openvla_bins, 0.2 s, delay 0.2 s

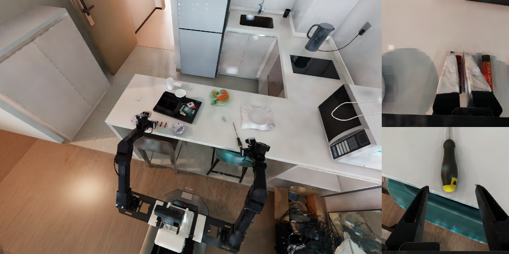R 367 137 1031, -10 -31 95, 99 -9 7, 55. L -307 -49 1205, 18 -36 92, 97 19 -12, 9. Camera 1023, 0 -53 -85

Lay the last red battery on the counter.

128 128 128 128 128 128 139 125 127 127 128 127 127 6
